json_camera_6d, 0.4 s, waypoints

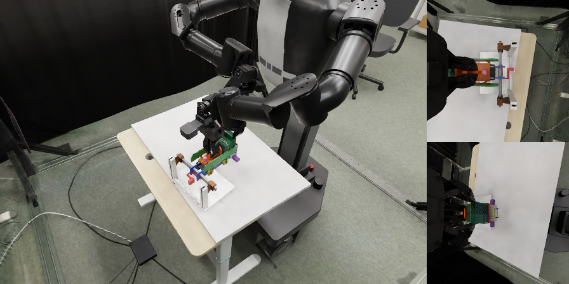R 58 -34 1113, -22 83 51, 68 51 -53, 61. L -9 52 1108, -3 73 68, -68 -51 52, 8. Camera 964, 0 -72 -70
{"right": {"position": [0.058, -0.034, 1.113], "rotation": [0.696, -0.227, 0.681, 0.682, 0.506, -0.529], "gripper": 0.061}, "left": {"position": [-0.009, 0.052, 1.108], "rotation": [-0.731, 0.453, -0.511, -0.682, -0.514, 0.520], "gripper": 0.008}}

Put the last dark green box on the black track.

{"right": {"position": [0.059, -0.022, 1.127], "rotation": [0.694, -0.233, 0.681, 0.685, 0.506, -0.524], "gripper": 0.020}, "left": {"position": [-0.009, 0.052, 1.108], "rotation": [-0.732, 0.453, -0.509, -0.681, -0.515, 0.520], "gripper": 0.000}}
